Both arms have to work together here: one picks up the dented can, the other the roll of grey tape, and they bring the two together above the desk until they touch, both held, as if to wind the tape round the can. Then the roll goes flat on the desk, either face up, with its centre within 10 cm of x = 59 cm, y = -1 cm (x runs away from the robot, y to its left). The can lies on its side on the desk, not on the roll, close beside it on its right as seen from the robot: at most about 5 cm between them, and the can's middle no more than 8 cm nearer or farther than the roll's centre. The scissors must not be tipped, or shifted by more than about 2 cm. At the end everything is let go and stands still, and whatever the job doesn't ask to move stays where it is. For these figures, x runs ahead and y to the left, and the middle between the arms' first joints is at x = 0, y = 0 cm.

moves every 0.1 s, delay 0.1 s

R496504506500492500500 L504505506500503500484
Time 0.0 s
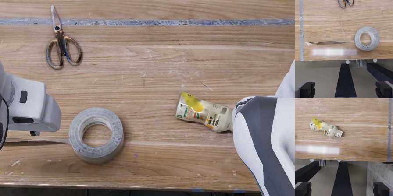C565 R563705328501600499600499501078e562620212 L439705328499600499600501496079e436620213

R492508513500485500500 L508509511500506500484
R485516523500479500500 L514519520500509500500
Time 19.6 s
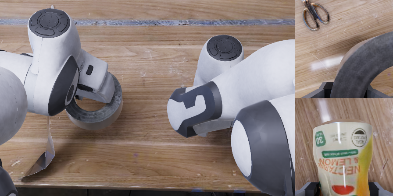C565 R539775370500600500529500596056e554635300 L459743364498600501596502471028e442618275

R501501499500499500494
R501500499500499500487
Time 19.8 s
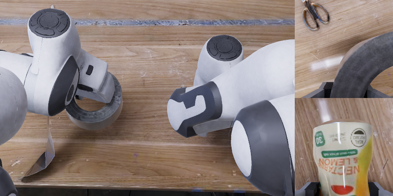C565 R539775370500600500529500596055e554635300 L459743364498600501596502471028e442618275

R501501499500499500487
R501501499500499500494
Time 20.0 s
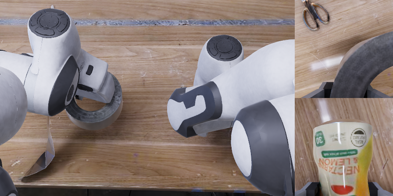C565 R539775370500600500529500596054e554635300 L459743364498600501596502471028e442618275

R501501499500499500494
R501494499500499500494 L500497500
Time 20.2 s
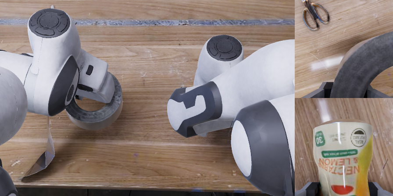C565 R539775370500600500529500596054e554635300 L459743364498600501596502471028e442618275

R501487499500499500504 L500493500
R501473499 L500485500500499500500
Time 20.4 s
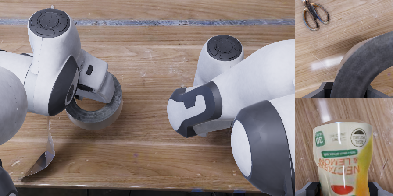C565 R539774370500600500529500596054e554634300 L459743364498600501596502471028e442618275

R501459499500497500500 L500477500500498500500
R501441497499495500500 L500468501500496500500
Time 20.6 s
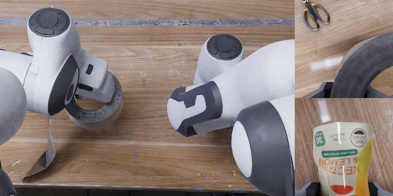C565 R538773371500600501529499596054e554634299 L459741365498600501596502471028e442618274

R501428494498493500500 L500461502500493499500
R501420493498491500500 L501458506499492499500
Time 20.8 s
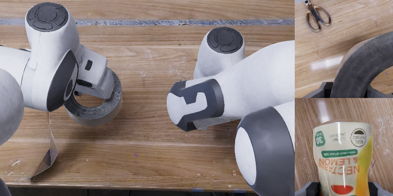C565 R538766373500600502528498596054e554631296 L459737365498600501596502472028e442617271

R502417492498490500500 L501458508499491500500
R501424492498491500500 L502464512499491500500
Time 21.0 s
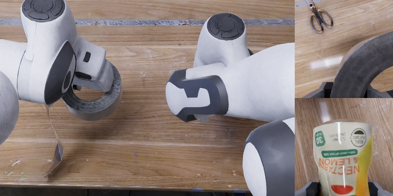C565 R537756374500600502524498597054e555626289 L459731366499600501597501475028e441616268

R500433492497492500500 L503470515499491500500
R499443494497493501500 L503477516499492500500
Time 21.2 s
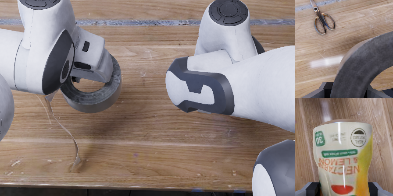C565 R537742374501600503520497598054e556621281 L459725368499600501598501479028e441615266

R496448498497493501500 L504482520499492500500
R493451503497493501500 L504485523499492500500
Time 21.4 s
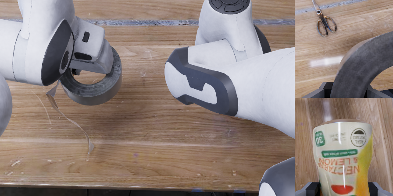C565 R536737374501600503518497598054e557620278 L459722370499600501598501481028e441615266

R491453504497493502500 L504488524499493500500
R486455509497493502500 L505492528499493500500
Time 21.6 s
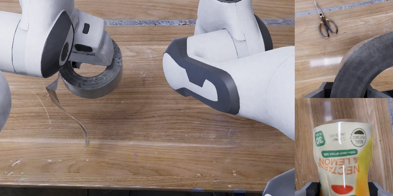C565 R535730376502600503516497599054e557619275 L460719372499600501599501484028e441615266

R483457513496492502500 L506495530498492500500
R481461515496493502500 L507498531498492500500
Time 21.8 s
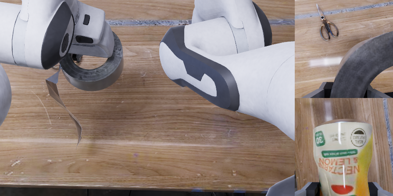C565 R533723379502600503513497599054e557618274 L460716376500600501599500487028e441616268

R475467519496492502500 L508499532498492500500
R471474522496492502500 L508501532498492500500
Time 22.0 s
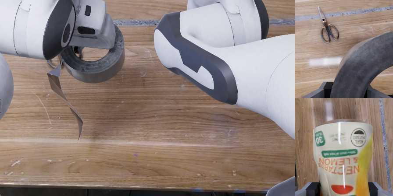C565 R531719381502600503511497599054e556618274 L461716378500600501599500489028e441616270

R469481523496493502500 L508501531498493500500
R476489517496494502500 L507502525498494500500
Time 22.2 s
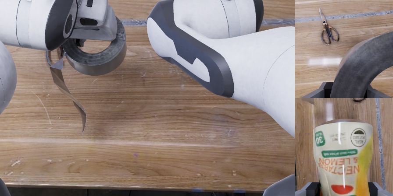C565 R525714385501600504508496600054e555619276 L462715383500600501600500492028e442618274

R478494514496495502500 L507503522498495500500
R480496511496495501500 L507504519498495501500
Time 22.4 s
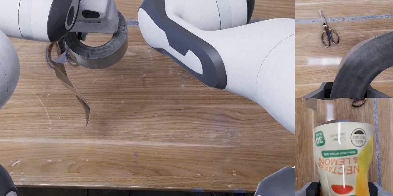C565 R523713387501600504506496600054e555620278 L462715385501600500600499493028e442618276

R481496509496496501500 L507504517499495501500
R482496507496496501500 L507503516499496501500
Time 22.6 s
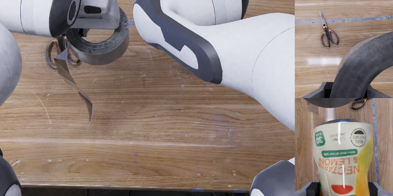C565 R520713389500600503505497600054e554621280 L463715387501600500600499495028e442619277

R485496505496496500500 L506503514499496501500
R487496503496497500500 L506503512499497501500
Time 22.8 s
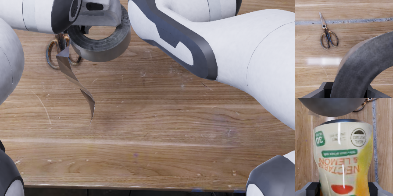C565 R518713391500600503504497600054e553622282 L464715388501600500600499496028e443619279

R489496501496498500500 L506504510499497501500
R489496500497498500500 L506504509499497501500
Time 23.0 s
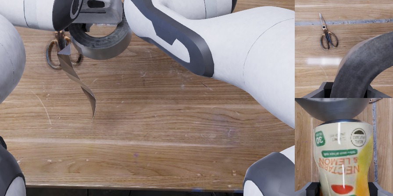C565 R516713392500600503503497600054e553622283 L464714390501600500600499496028e443620280

R489496500497499500500 L507504508499497501500
R490496499497499500500 L506504508
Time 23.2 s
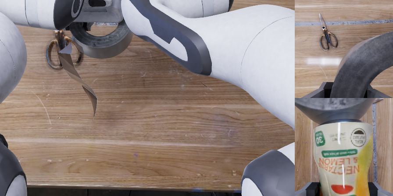C565 R514712392499600502502498600054e553623283 L465714390501600500600499496028e443620280

R493496498497499499500 L505504507
R495497497497499499500 L504504506
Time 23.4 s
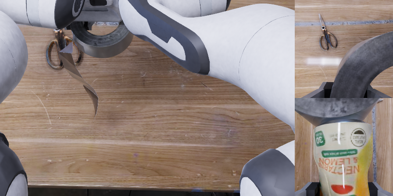C565 R514712393499600502502498600054e552623284 L465714391501600500600499497028e443620280

R495496496497499499500 L504504506
R495496496 L504504505
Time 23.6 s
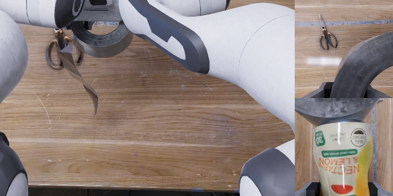C565 R514712393500600502502498600054e552623284 L465715391501600500600499497028e443620281

R495496496 L504504505
R495496496 L504504505
R495496496 L504504505
R495496496 L504504505
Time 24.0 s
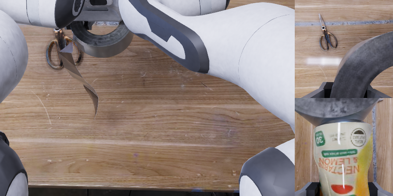C565 R514712393500600502502498600054e552623284 L465715391501600500600499497028e443620281

R495497496 L504503505
R495498497 L504502504
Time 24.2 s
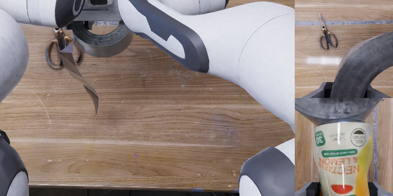C565 R514712392501600500502500600054e552623284 L465715391501600499600499498028e443621282

R495499497 L504501503
R495499498 L504500502
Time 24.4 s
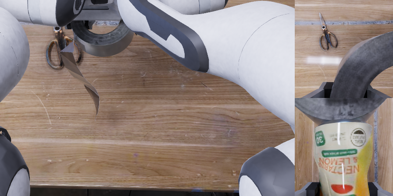C565 R514712392501600500502500600054e552623284 L465715392501600499600499499028e443621282

R495499498 L504500502
R495500498 L504500501
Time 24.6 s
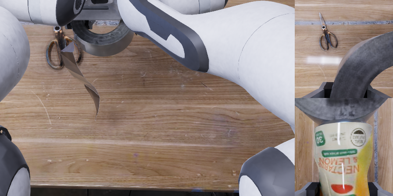C565 R514712392501600500502500600054e552624285 L465716392501600499600499499028e444621282

R495500498 L503500501
R494500498 L503500501
R494500498 L503500501
R494500498 L503500501
R494500497 L503500501
R494500497 L503499501
R494500497 L503499501
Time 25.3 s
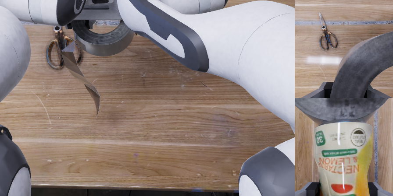C565 R514712392501600500502500600054e552624285 L466716392501600499600499499028e444621282

R494499497 L503499501
R494499497 L503500501
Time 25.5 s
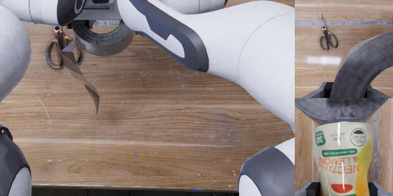C565 R514712392501600500502500600054e552624285 L466716392500600499600500499028e444621283

R495500498 L503500501
R501510498 L505510500
R507520498 L507520500
R513533498 L511533500
R519542499 L514542501
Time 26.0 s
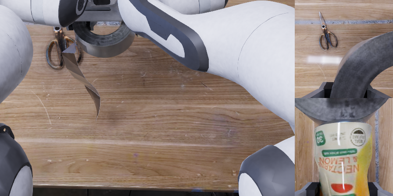C565 R514714392502600499502501600054e552624286 L466718392500600498600500499028e444622284

R522548499 L515548501
R518536499502498502500 L510536500
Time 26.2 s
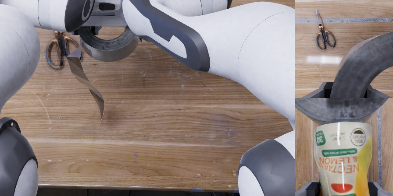C565 R517720392502600498503502600054e552625287 L469724392500600498600500499028e445623286

R520535499502498502500 L510535499
R523534499503498502500 L511533499
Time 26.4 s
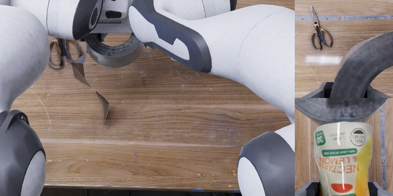C565 R519726392501600497504503600054e553626289 L471730392500600497600500499028e447625289

R528537499503498501500 L513537498
R524530498503497501500 L510530498
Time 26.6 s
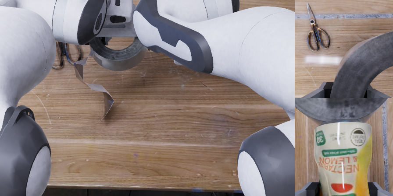C565 R521731392501600497504503600054e553627291 L473734392500600498600500499028e448627292

R528531498503497501500 L511531497
R531532499503497501500 L511532498
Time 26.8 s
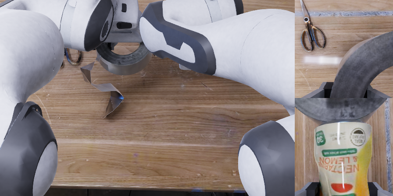C565 R525737392501600497504503600054e554629293 L477741392500600498600500499028e449629294

R535536499503497501500 L513535498
R531529499503498501500 L509529499
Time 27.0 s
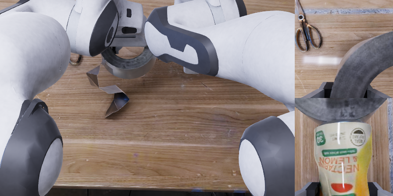C565 R528741392500600497503503600054e555630295 L480745392500600498600500499028e451631296

R533532499503498500500 L511532499
R534534499503498500500 L512534501
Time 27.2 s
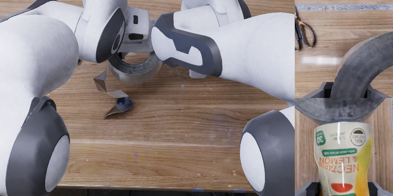C565 R530745392500600497504503600054e555631296 L482749391500600498600500499028e452632298

R536536499503498500500 L514536502
R537540499503498500500 L516540502
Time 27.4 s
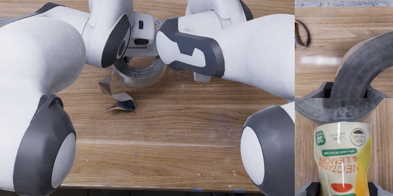C565 R533749392500600497504503600054e556632298 L485753391500600498600500499028e454635300

R538542499503498500500 L516542502
R536540499503498500500 L514540503
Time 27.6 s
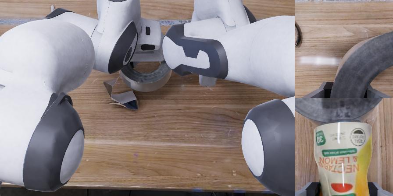C565 R537755392500600497504503600054e557634300 L489759391500600498600500499028e456638303

R529530499503498500500 L507530504
R524526499503498500500 L502526504
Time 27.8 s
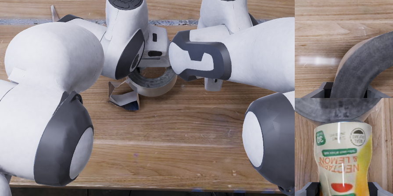C565 R541763392500600497504503600054e558637304 L493766390500600498600500499028e458642306

R520521499503498500500 L499521505
R519519500503497500500 L497519505
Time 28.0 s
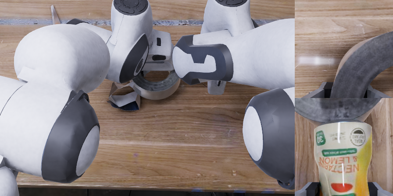C565 R542766392500600497504503600054e558639305 L494770390500600498600500499028e460644308

R518517500503497500500 L497517504
R518515500503497500500 L496515504
